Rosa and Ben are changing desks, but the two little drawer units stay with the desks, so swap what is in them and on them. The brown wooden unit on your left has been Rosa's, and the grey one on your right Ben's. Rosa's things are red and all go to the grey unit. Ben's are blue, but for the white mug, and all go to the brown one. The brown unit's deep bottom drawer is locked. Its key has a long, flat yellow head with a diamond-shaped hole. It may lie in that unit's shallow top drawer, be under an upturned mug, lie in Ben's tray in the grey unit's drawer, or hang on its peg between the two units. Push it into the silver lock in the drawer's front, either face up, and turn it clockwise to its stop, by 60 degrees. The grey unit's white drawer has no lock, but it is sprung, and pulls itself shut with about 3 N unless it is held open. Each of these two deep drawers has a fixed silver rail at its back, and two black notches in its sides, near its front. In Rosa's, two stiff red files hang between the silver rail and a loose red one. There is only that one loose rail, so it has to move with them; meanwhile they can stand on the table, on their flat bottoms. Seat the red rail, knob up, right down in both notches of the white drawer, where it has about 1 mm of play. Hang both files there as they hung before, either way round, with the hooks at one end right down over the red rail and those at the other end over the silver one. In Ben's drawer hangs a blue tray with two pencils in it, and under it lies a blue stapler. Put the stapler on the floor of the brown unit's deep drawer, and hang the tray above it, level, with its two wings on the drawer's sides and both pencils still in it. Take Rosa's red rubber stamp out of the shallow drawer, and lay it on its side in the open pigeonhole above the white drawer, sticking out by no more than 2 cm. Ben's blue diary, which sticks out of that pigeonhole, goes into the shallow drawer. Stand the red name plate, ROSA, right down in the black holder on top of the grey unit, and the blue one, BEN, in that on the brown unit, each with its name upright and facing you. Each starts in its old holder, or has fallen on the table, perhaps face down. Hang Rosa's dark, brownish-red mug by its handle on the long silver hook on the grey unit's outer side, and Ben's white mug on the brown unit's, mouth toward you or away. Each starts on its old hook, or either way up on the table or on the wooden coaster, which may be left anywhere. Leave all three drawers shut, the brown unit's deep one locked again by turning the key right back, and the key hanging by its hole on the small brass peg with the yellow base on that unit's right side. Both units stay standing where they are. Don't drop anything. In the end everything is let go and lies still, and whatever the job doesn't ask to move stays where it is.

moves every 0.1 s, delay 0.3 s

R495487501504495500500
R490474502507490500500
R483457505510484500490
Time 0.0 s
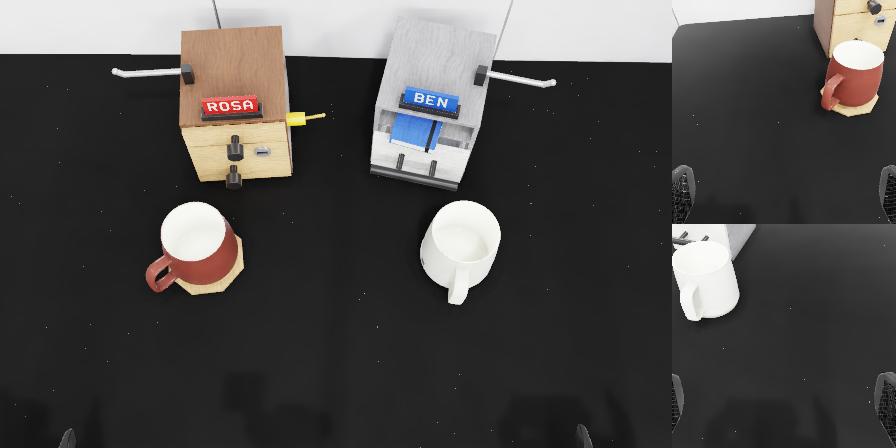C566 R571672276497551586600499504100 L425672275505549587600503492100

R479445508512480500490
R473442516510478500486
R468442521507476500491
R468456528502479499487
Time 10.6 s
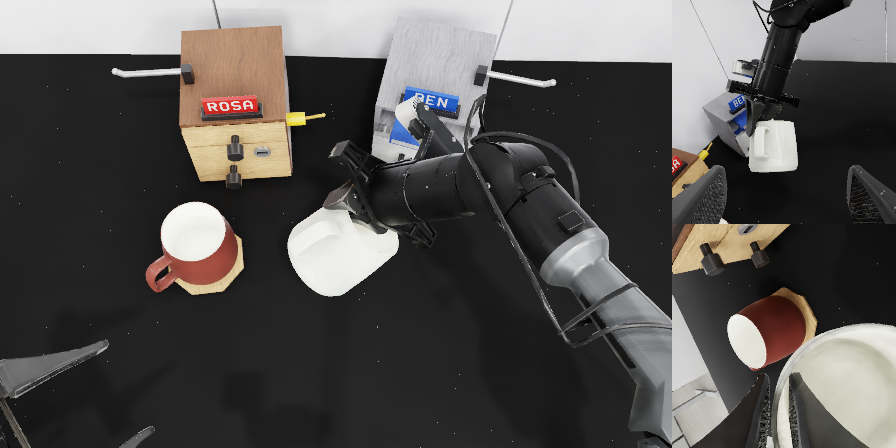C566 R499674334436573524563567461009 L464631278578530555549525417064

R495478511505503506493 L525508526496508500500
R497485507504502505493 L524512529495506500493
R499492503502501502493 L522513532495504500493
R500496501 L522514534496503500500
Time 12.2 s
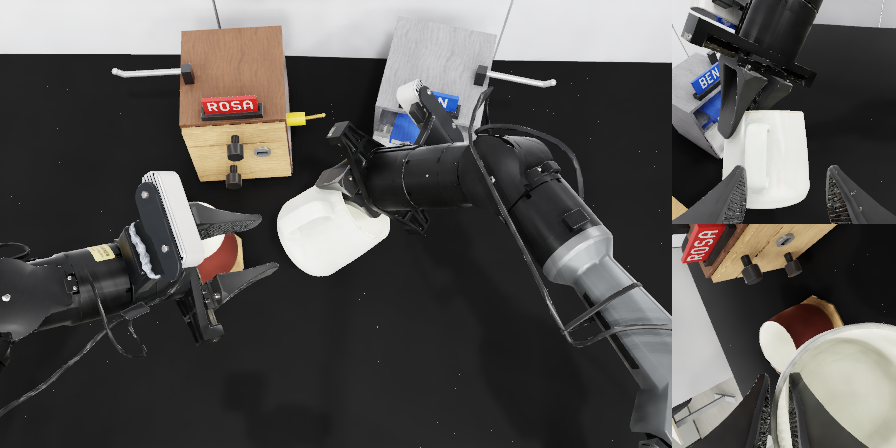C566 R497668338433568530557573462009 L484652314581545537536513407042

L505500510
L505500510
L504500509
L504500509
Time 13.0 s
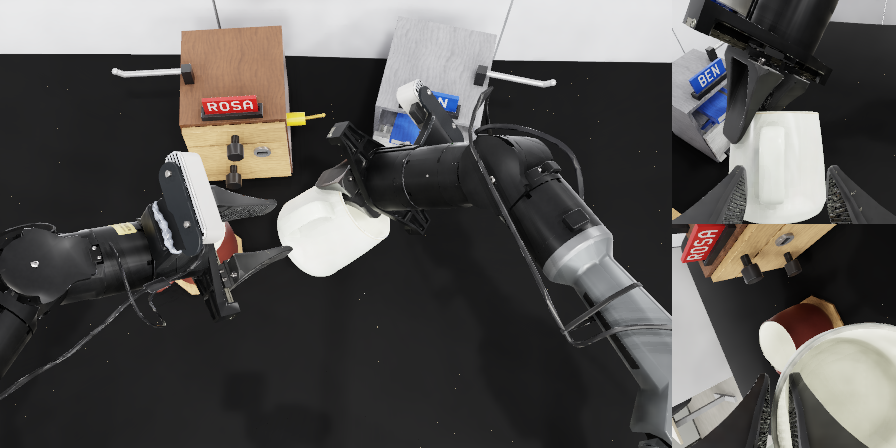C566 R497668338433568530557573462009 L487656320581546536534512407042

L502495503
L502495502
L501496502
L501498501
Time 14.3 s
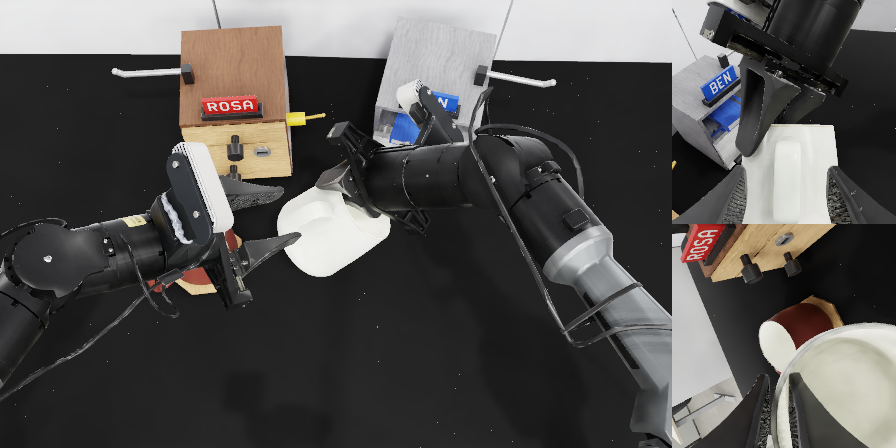C566 R497668338433568530557573462009 L489656323581543539538513408042

L510510502
L509508501
L509506501
L508504501
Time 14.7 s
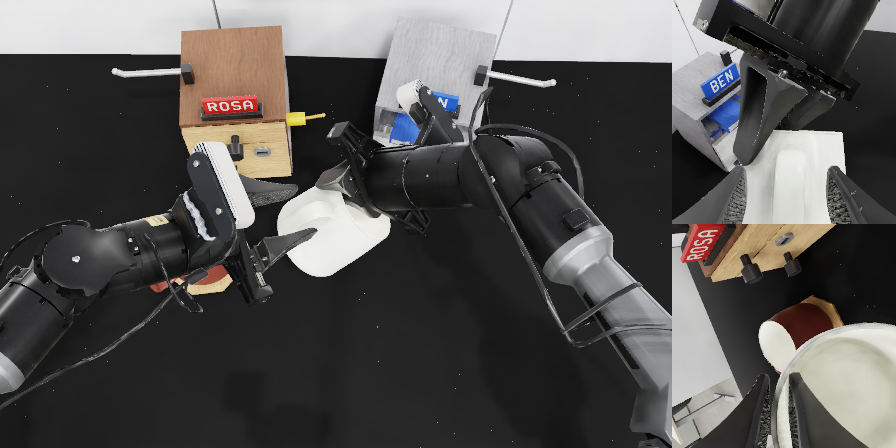C566 R497668338433568530557573462009 L493659325580543542541511410042

L507503501
L507502501
L506501500
L504500499
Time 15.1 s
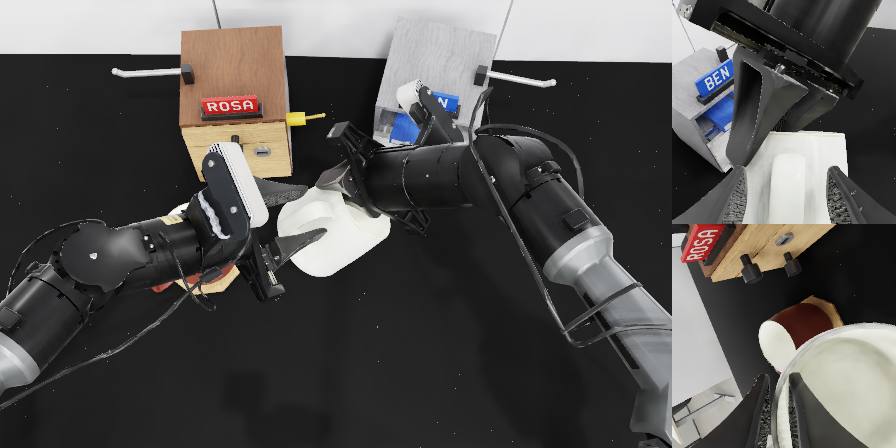C566 R497668338433568530557573462009 L495661326580544541541511409042

L503500498
L502500498
L502500498
L502500498
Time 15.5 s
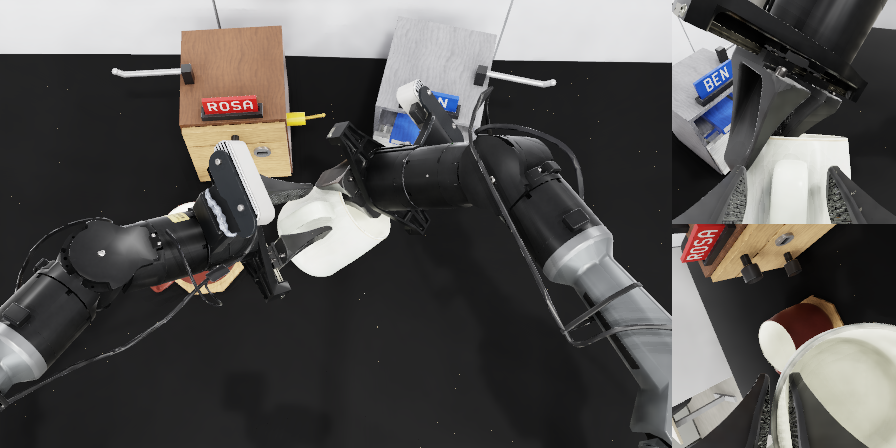C566 R497668338433568530557573462009 L496662327580544542541511410042

L501500498500501500460
L501500498500500500460
L500500499500500500473
L500500500500500500484
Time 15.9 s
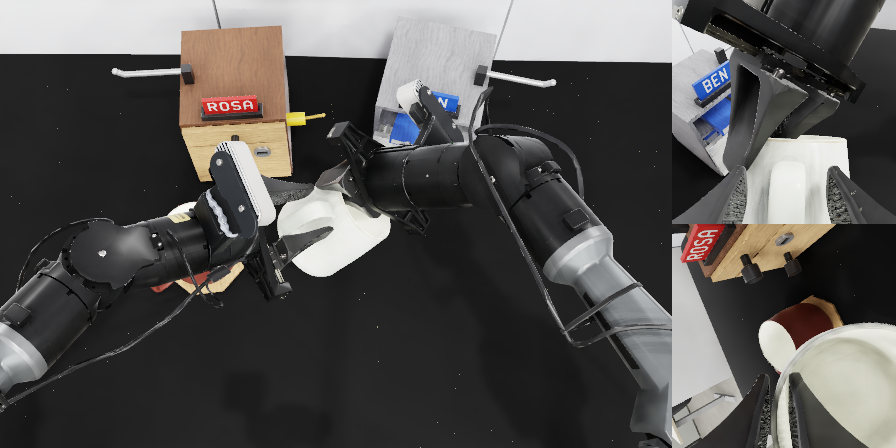C566 R497668338433568530557573462009 L496662327580544541541511409034

L500500500500500501483
L500500500500500500483
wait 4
R500501500500500500523
R500501500500500501523
R500501500500500500517
R500507500 L499495499
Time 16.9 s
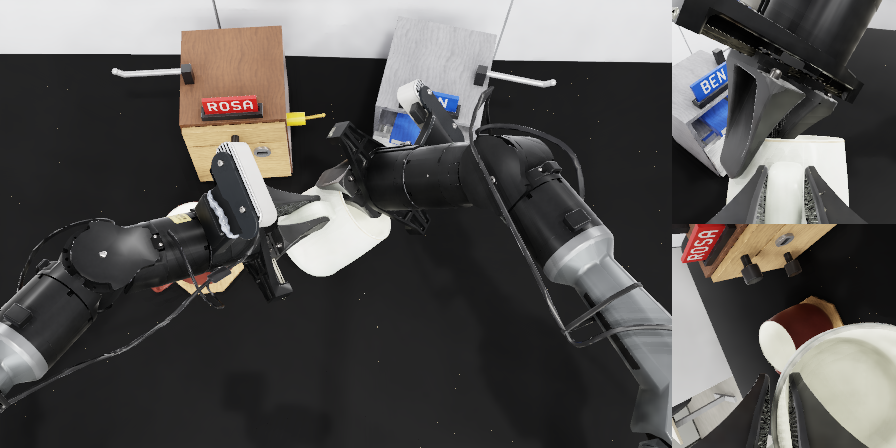C566 R498668338433568530557573462011 L497662327580544541540511409018

R500508500 L499495500
R500507500 L499495500
R500507500 L499495500
R508499497 L500495500
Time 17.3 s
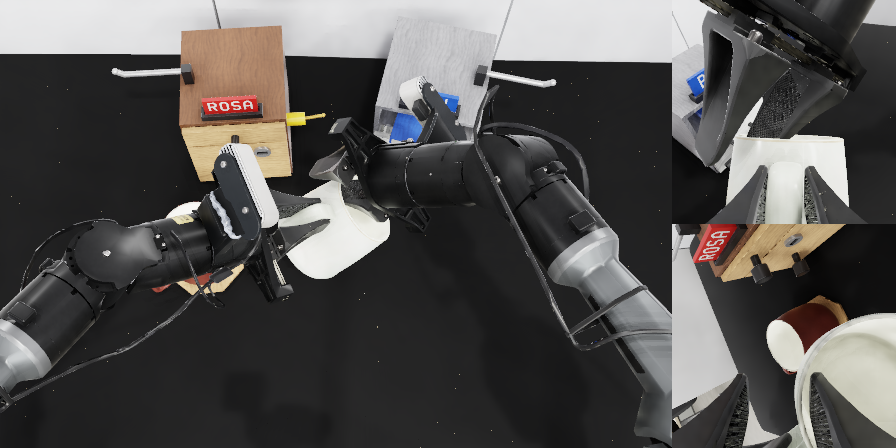C566 R498666338432567531556574463030 L497663327580545540540510409018

R517491494 L500496500
R521486491 L500496500
R523483489 L500496500
R516489491 L500497500
R509495494 L500498500
R505499497
R504500498
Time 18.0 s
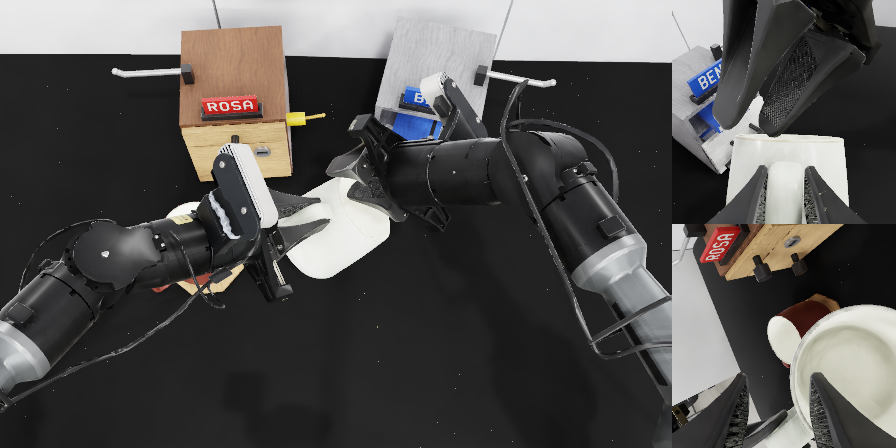C566 R502662336432567531556574462030 L497663327580545541540511409018

R504499498
R503499498
R501499499
hold
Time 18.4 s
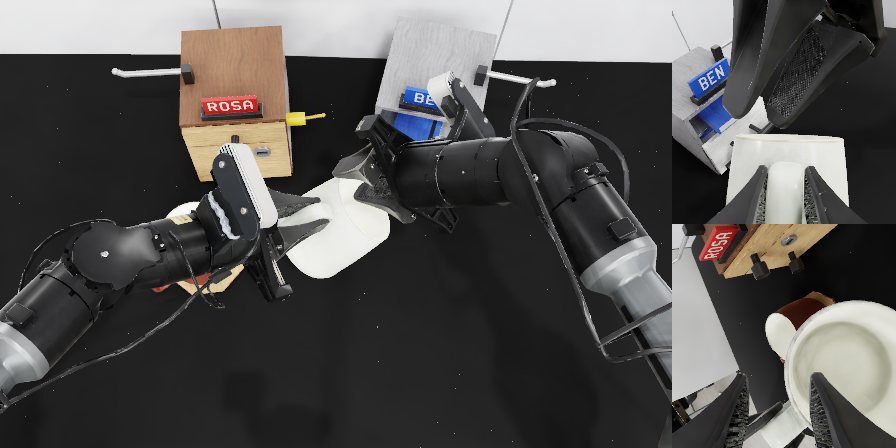C566 R504661335432567531556574462030 L497663326580544541540511409018

hold
hold
hold
hold
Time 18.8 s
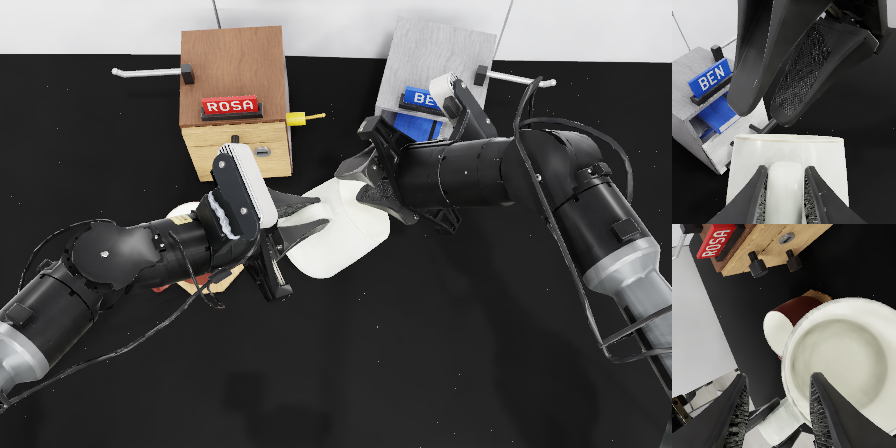C566 R504661335432567530556573462030 L497663326580544541540511409018

L496500486498501501490
L492500471496502501490
L493502473496502501490
L485507472494499502490
L476510473492496504490
L469509473491494504490
L463509487490490504490
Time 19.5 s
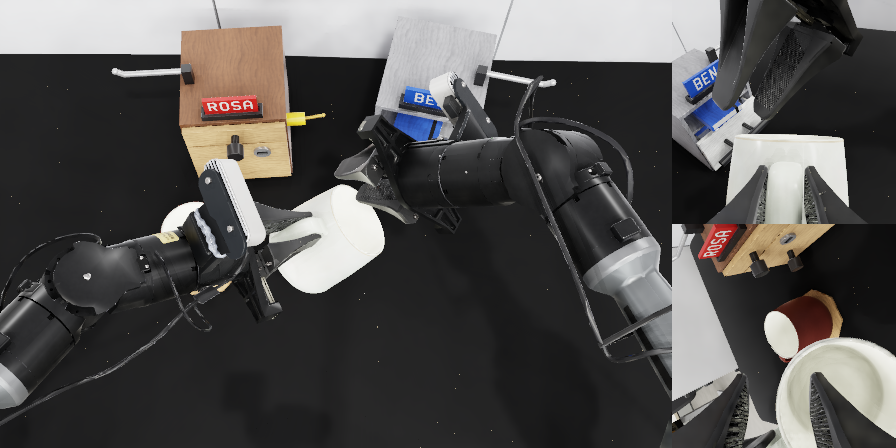C566 R504661335432567530556574462030 L494660320580544540540510409018

L459509501490486504490
L461509509491486504490
L462509517492485504490
L463509521493484504490
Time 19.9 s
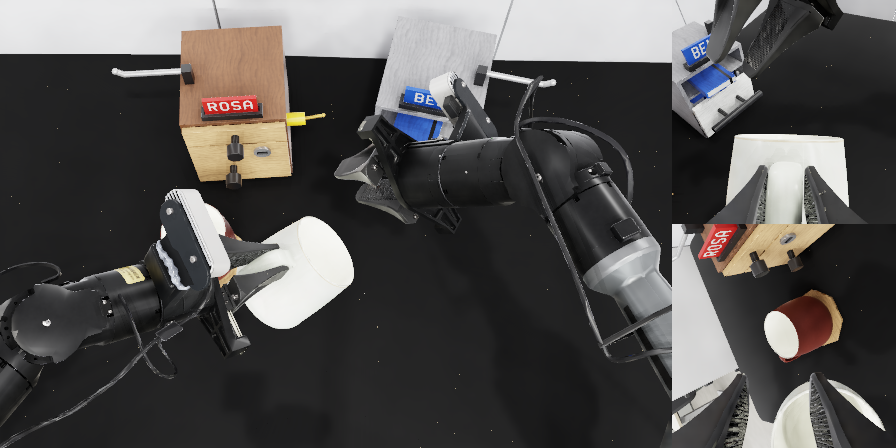C566 R504661335432567530556574462030 L485660313576549542546504411018

L466507523494485504490
L466503527494484503490
L465502529494484503490
L467505529494484503490
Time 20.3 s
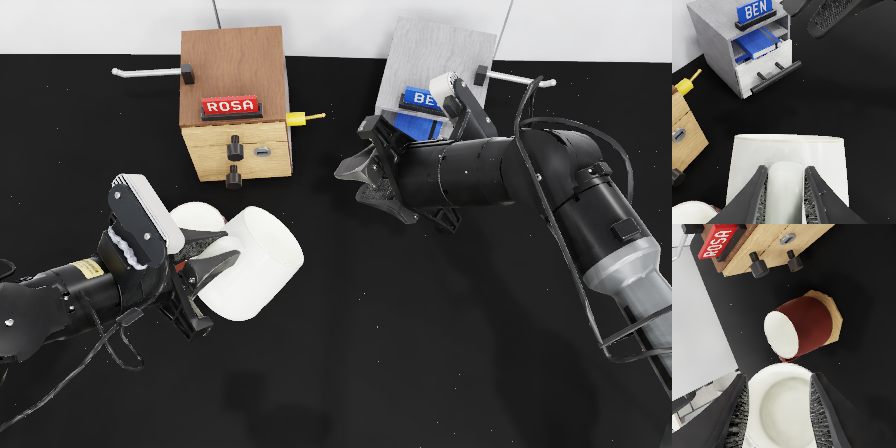C566 R504661335432567530556574462030 L473662318567555550560499420018

L466507530493484503490
L464507531493483503490
L465507531493484503490
L464506531494484503490
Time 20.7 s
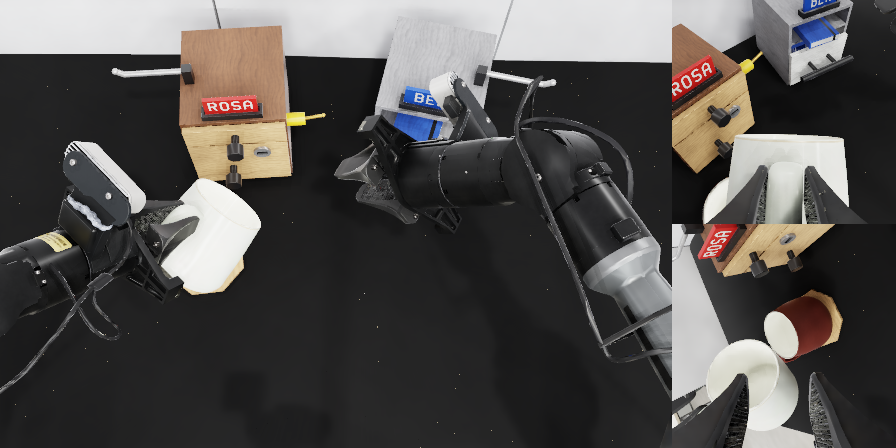C566 R504661335432567530556574462030 L462661326556559557572498431018

L463506532494484503490
L462506532494483503490
L462507533494483503490
L462507534494483502490
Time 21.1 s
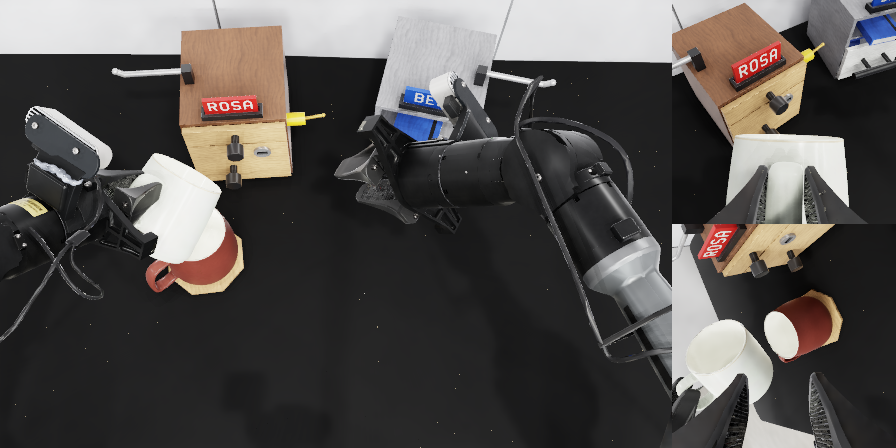C566 R504661335432567530556574462030 L452661335545564562583496444018

L462507535494483502490
L473507525496488502490
L474508526496488502490
L473509529496488503490
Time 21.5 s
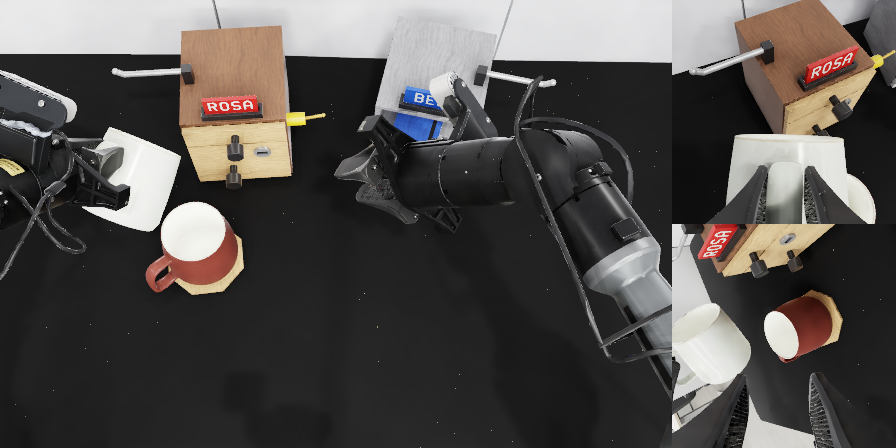C566 R504661335432567530556574462030 L440661345533569565591494460018

L469510536495486503490
L474508527497489503490
L476511529497489502490
L478513532496488502490
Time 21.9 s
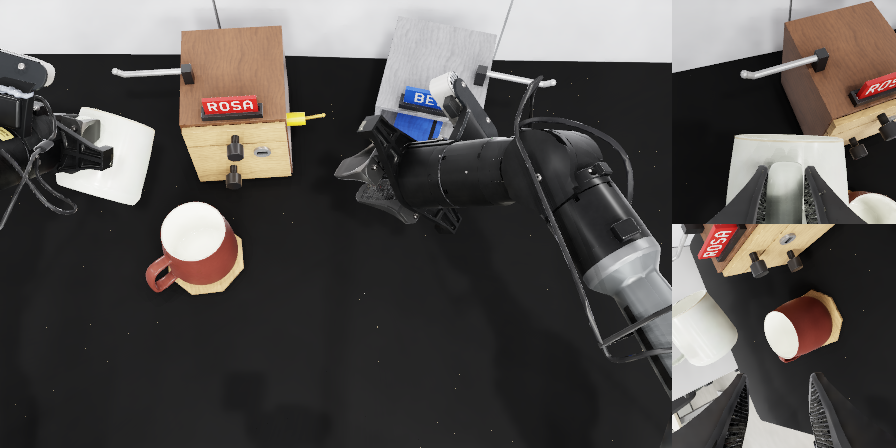C566 R504661335432567530556574462030 L433663354524572565596494472018

L476514539496487503490
L480512529497490503490
L485514530497491503490
L488517534497491503490
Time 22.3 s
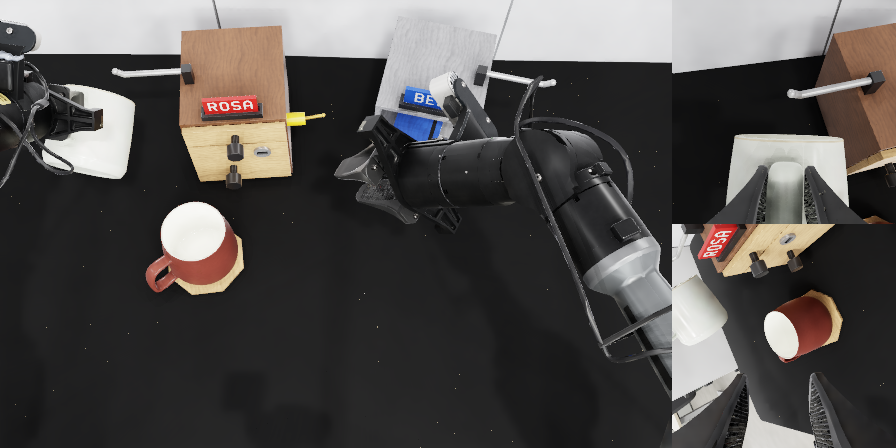C566 R504661335432567530556574462030 L427665364515575565598494483018

L489519540498490503490
L491516529499493503490
L496512532502493502490
L500507533503493502490
